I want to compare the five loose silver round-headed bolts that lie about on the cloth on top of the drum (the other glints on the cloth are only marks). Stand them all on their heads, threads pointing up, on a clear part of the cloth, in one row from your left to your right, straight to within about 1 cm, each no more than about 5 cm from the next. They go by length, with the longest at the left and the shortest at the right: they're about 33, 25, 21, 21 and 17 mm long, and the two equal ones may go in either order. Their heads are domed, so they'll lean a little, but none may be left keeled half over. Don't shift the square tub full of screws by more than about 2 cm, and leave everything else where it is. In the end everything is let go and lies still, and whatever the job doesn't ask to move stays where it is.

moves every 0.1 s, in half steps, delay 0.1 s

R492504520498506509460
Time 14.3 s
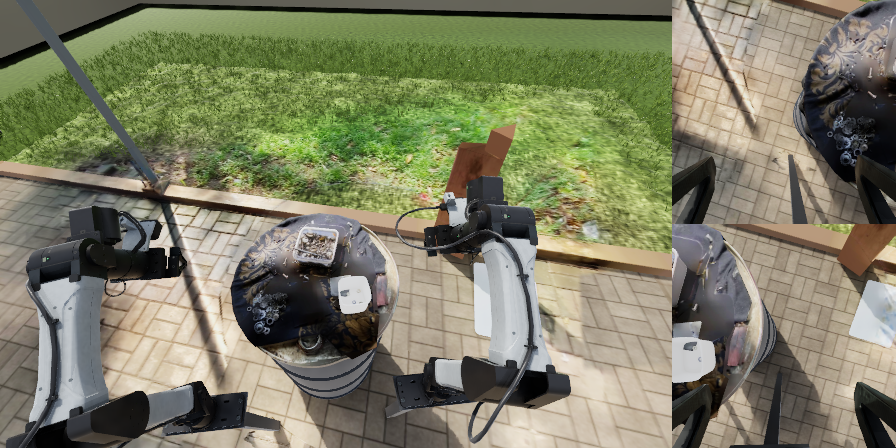C551 R567644347496589545600500510098 L391642331494587549599501511098

R484506542495512517460
R472524573489522527462
R456534597485528536481
R441552610480534541491
R430566616476538544500
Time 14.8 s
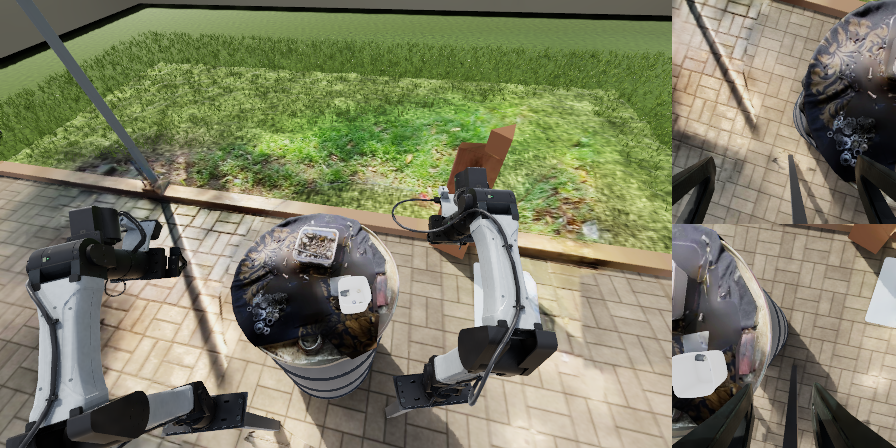C551 R564652359490593535599511500040 L391642331494587549599501511098

R418576607472542542500
R410580600470544541500
R399584584465546538500
R391586575462548536500
R379586557459550531500
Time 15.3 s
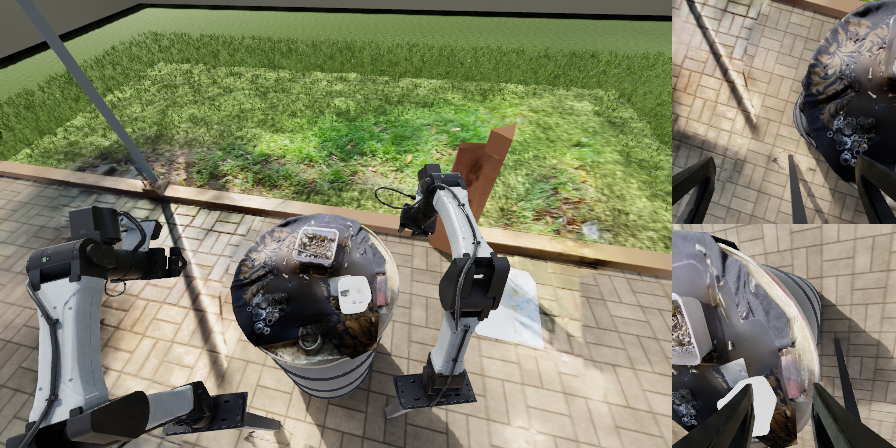C551 R549673378476596514592527471040 L391642331494587549599501511098

R373586546457550527500
R379590539455548521500
R389598537453546518500
R412598530458540513500
R430594528467534509500
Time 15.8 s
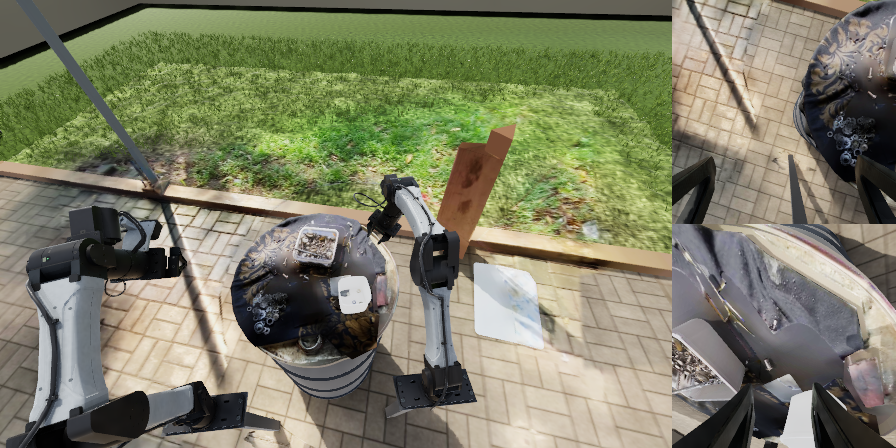C551 R527696387466594493578523441040 L391642331494587549599501511098

R454576515477522507500
R471562506485514505500
R480534502493508504500
R484514503496504503500
R485508499
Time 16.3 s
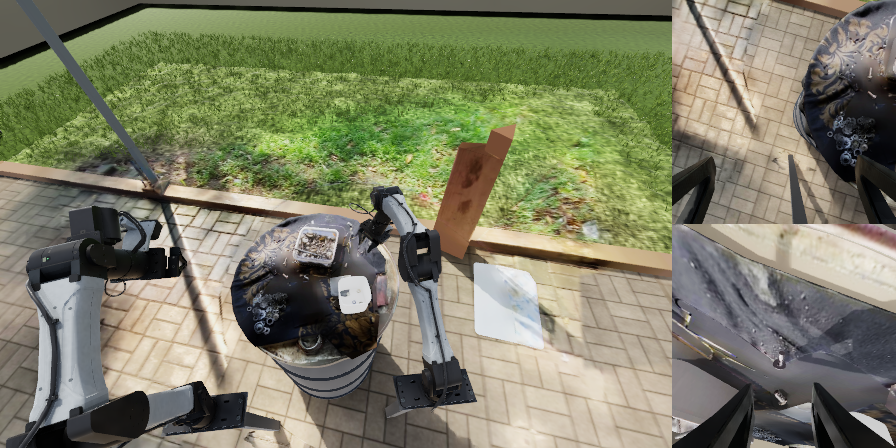C551 R521710389464592484570515431040 L391642331494587549599501511098

R486508501
R484506503
R484504503
R486500503
R493498504
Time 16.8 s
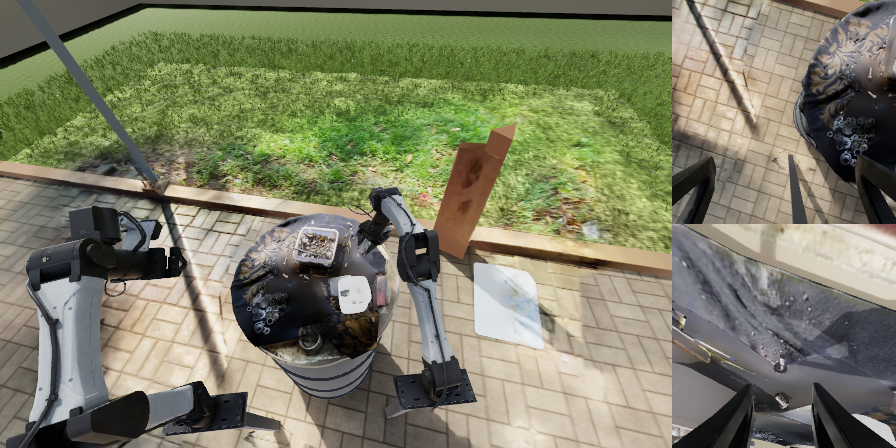C551 R520712388464591482570515430040 L391642331494587549599501511098

R496496503
hold
hold
hold
R500512500502506500500
R498524498502512500500
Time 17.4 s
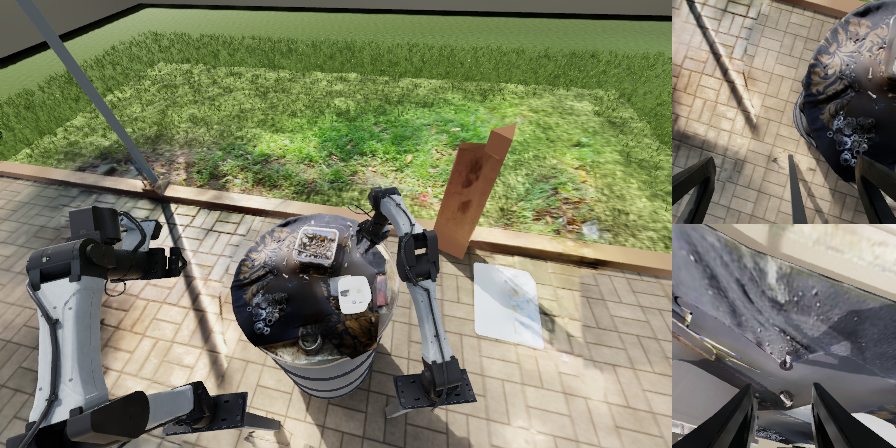C551 R519712389463591484569516430040 L391642331494587548599501511098

R498528490498514500500
R498510490500516500500
R496502493502514502489
R496506491500512500489
R498506488498506498494
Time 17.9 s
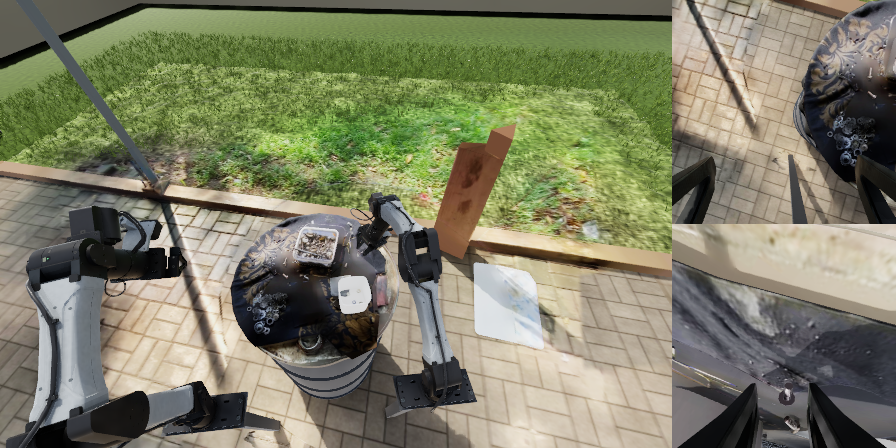C551 R519718389461591488563517424032 L391642331494587548599501511098

R500504488
R500504488
R500504488
R500504488
R500504490
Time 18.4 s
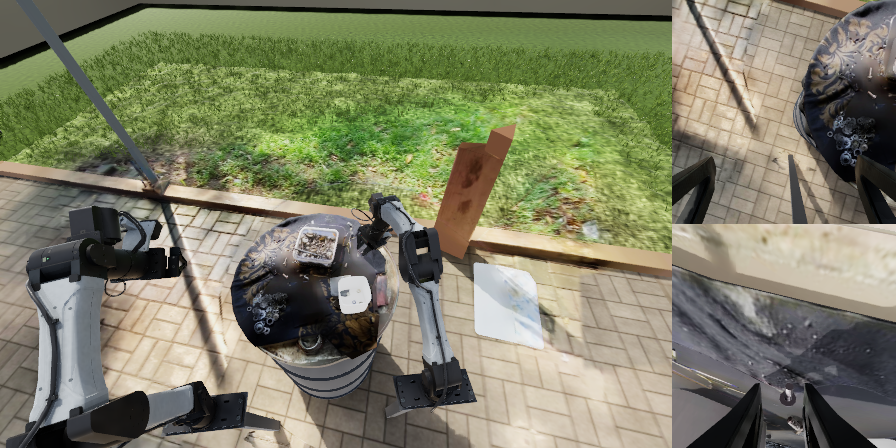C551 R519718390460591489561517422029 L391642331494587548599501511098

R500504490
R500504490
R500504492
R501504496
R502504498
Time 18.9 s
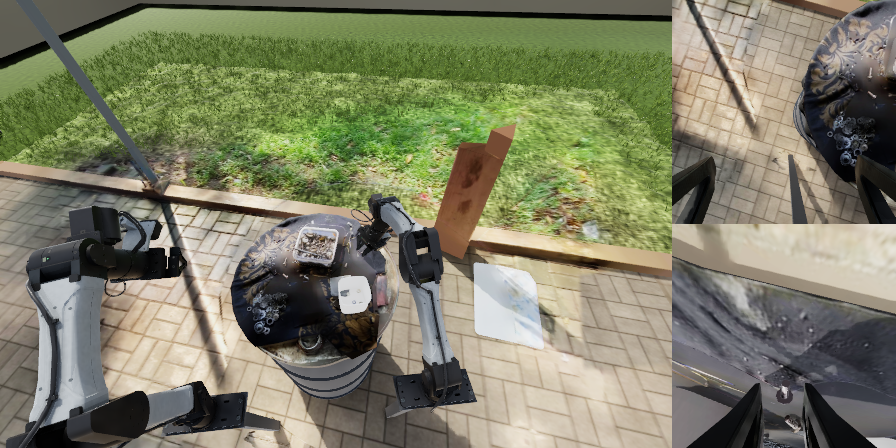C551 R518718389460591488561517423029 L391642331494587548599501511098

R502504498
R502504498
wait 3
R500504500500500500491
R500506498500500500491
R500506502500500500483
R499504504500500500487
R499504506502500500495
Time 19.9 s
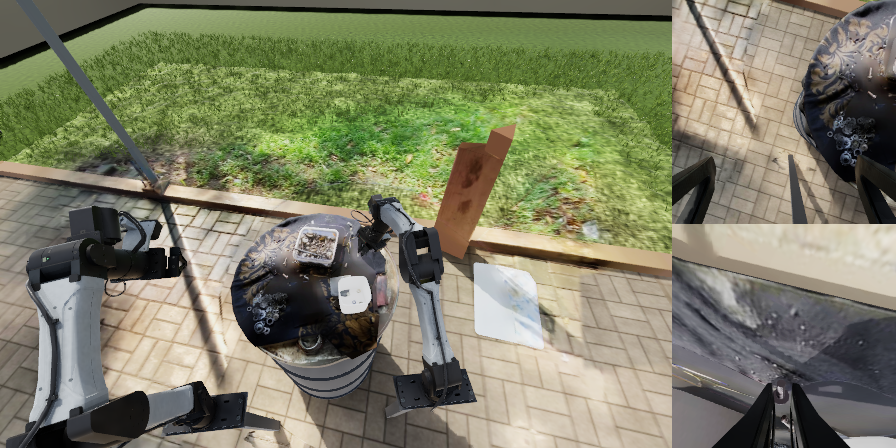C551 R518718387460591487561516423013 L391642331494587548599501511098

R502502508
R504502507
R506502507
R506480517506502499500
R505458525510504498500
R502434522515504483500
R496414511516504468500
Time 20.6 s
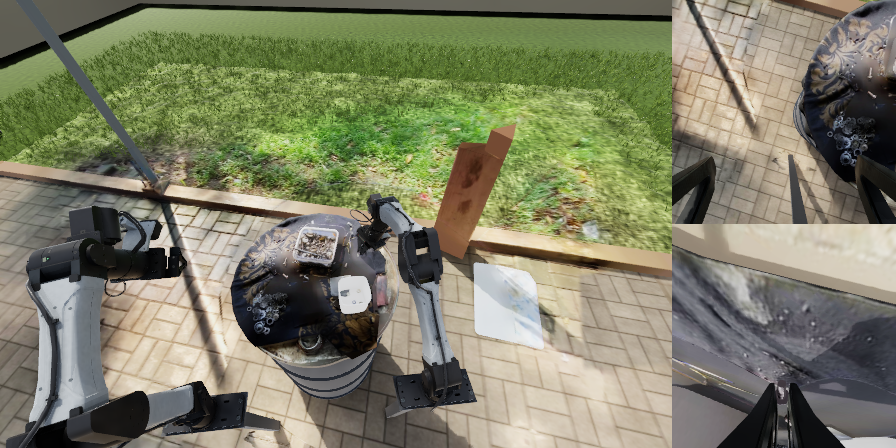C551 R518717388462592489562516423010 L391642331494587548599501511098

R480400494526504448500
R467386488540502435500
R472392475546500425500
R486400470549500421500
R499412474555502421500
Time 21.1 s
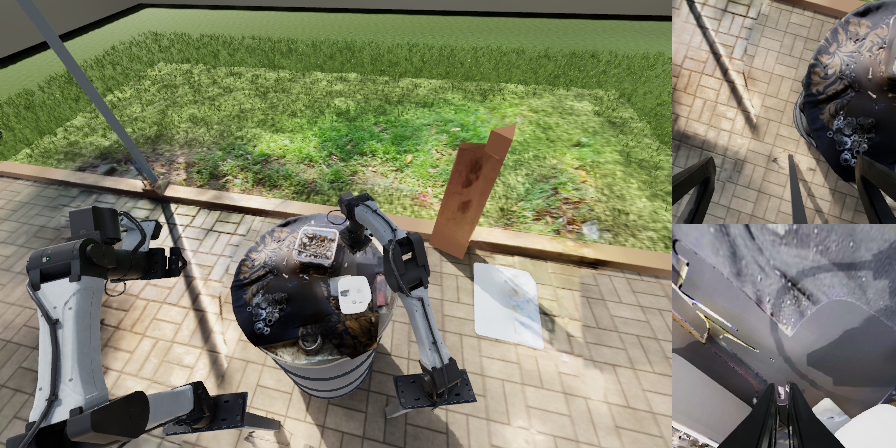C551 R509708382498600499569501428010 L391642331494587548599501511098

R505424476558502423500
R502426481565500428500
R497418484572496432500
R485414485582490441500
R473412485587486446500
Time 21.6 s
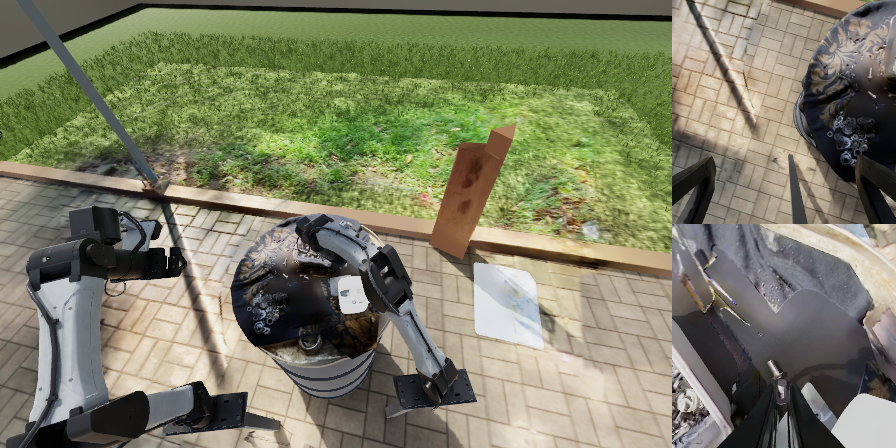C551 R503704372543585530574487434010 L391642331494587548599501511098

R460442475587480458500
R449472468587476466500
R469512466565482477500
R482538473546488487500
R502552487527494492500
